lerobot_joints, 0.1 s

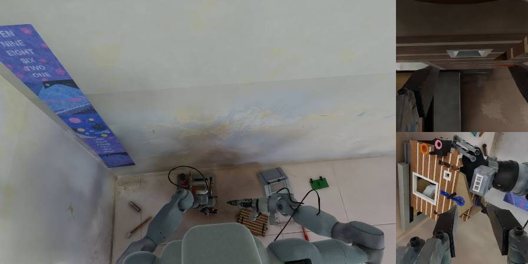R joints -50 21 -39 95 -88 13 33, 269 -139 202, 22 86 -46, -23 50 83, 32. L joints 59 -72 12 -82 32 19 56, 280 -51 42, -3 -50 -87, -100 6 0, 68. Camera 64 36 1572, 41 -3 -91, -8 -100 -1
{"right_j1.pos": -50.4, "right_j2.pos": 20.9, "right_j3.pos": -38.8, "right_j4.pos": 94.6, "right_j5.pos": -88.0, "right_j6.pos": 13.3, "right_j7.pos": 33.5, "right_grip.pos": 32, "left_j1.pos": 58.5, "left_j2.pos": -72.3, "left_j3.pos": 12.2, "left_j4.pos": -81.5, "left_j5.pos": 32.4, "left_j6.pos": 19.2, "left_j7.pos": 55.6, "left_grip.pos": 68}

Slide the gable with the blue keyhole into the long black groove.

{"right_j1.pos": -50.4, "right_j2.pos": 20.9, "right_j3.pos": -38.8, "right_j4.pos": 94.6, "right_j5.pos": -88.0, "right_j6.pos": 13.3, "right_j7.pos": 33.5, "right_grip.pos": 32, "left_j1.pos": 57.6, "left_j2.pos": -72.7, "left_j3.pos": 12.1, "left_j4.pos": -80.6, "left_j5.pos": 32.3, "left_j6.pos": 19.0, "left_j7.pos": 56.0, "left_grip.pos": 27}
